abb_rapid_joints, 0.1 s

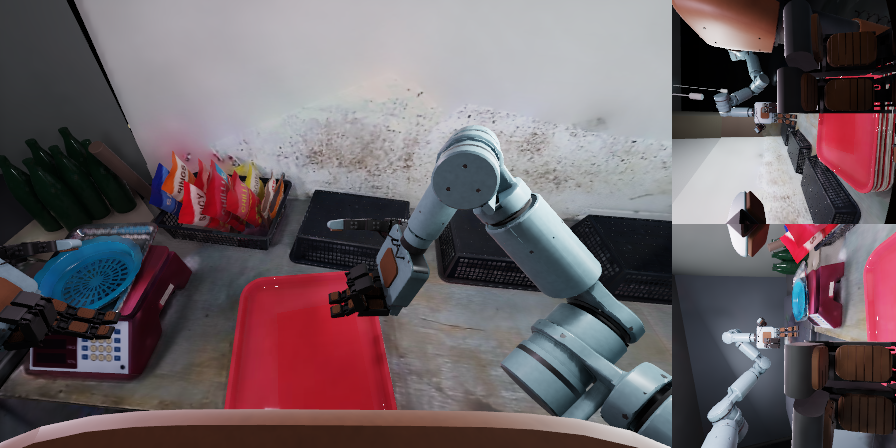R joints 162 -116 53 58 50 -112 -31, 405 7 375, 7 98 21, 49 -22 84, 143, tips -78 -43 124, -124 -202 94, -100 -216 88, -14 -81 61, 5 -92 52. L joints -113 -37 -112 96 -74 -137 76, 359 412 377, 23 -95 23, -40 -31 -86, 142, tips -81 48 120, -116 207 90, -90 219 86, -12 82 61, 8 91 52. Torso joints 296. Base. Camera 59 -1 806, 71 0 -70, 1 -100 0
T_ROB_R: MoveAbsJ [161.8,-115.8,52.8,58.4,49.5,-111.9,-30.5], vmax, fine, tool0;
T_ROB_R: g_MoveTo 142.8;
T_ROB_R: Set_thumb [-78.3,-42.7,123.6];
T_ROB_R: Set_index [-123.8,-201.5,94.0];
T_ROB_R: Set_middle [-99.6,-215.7,87.8];
T_ROB_R: Set_ring [-14.1,-81.3,61.2];
T_ROB_R: Set_little [5.4,-91.8,52.4];
T_ROB_L: MoveAbsJ [-113.1,-36.5,-112.4,95.7,-74.2,-137.1,76.2], vmax, fine, tool0;
T_ROB_L: g_MoveTo 142.1;
T_ROB_L: Set_thumb [-80.9,48.4,120.4];
T_ROB_L: Set_index [-115.9,206.6,90.5];
T_ROB_L: Set_middle [-90.4,218.8,85.9];
T_ROB_L: Set_ring [-12.0,82.3,61.2];
T_ROB_L: Set_little [8.3,91.4,52.1];
Set_torso [295.9];
Set_base [0.0,0.0,0.0];

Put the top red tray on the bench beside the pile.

T_ROB_R: g_MoveTo 144.5;
T_ROB_R: Set_thumb [-78.4,-42.9,123.6];
T_ROB_R: Set_middle [-99.2,-215.1,88.4];
T_ROB_R: Set_ring [-14.1,-81.5,61.7];
T_ROB_R: Set_little [5.5,-91.9,52.8];
T_ROB_L: g_MoveTo 145.4;
T_ROB_L: Set_thumb [-81.0,48.9,120.3];
T_ROB_L: Set_index [-115.7,206.2,90.8];
T_ROB_L: Set_middle [-90.3,218.6,86.1];
T_ROB_L: Set_ring [-12.0,82.3,61.0];
T_ROB_L: Set_little [8.3,91.7,52.8];
Set_base [-0.2,-9.8,0.0];
